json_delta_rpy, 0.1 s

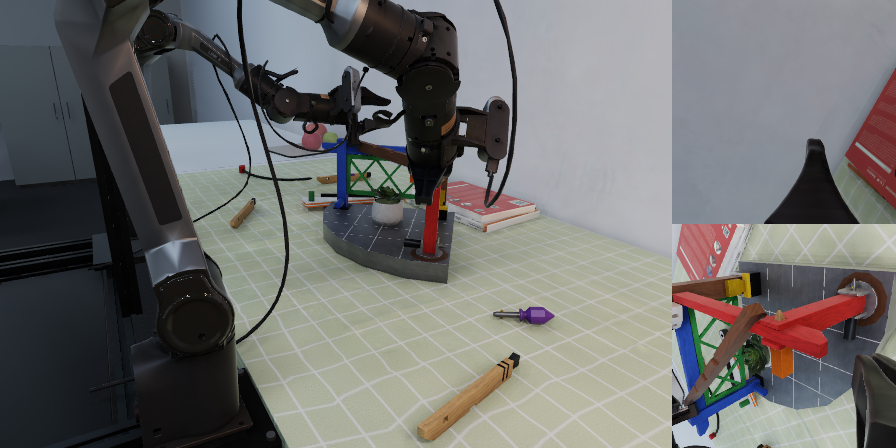R 345 -198 183, 49 52 -70, -49 -51 -71, 0. L 477 133 234, 98 -19 -9, -16 -42 -89, 40. Camera -46 -676 337, 42 84 -34, 89 -45 0

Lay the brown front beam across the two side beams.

{"right": {"position": {"x": 0.3, "y": -0.2, "z": 0.0}}, "left": {"position": {"x": 7.4, "y": 6.9, "z": -4.3}, "rotation": {"roll": -1.6, "pitch": 1.9, "yaw": 0.5}}}
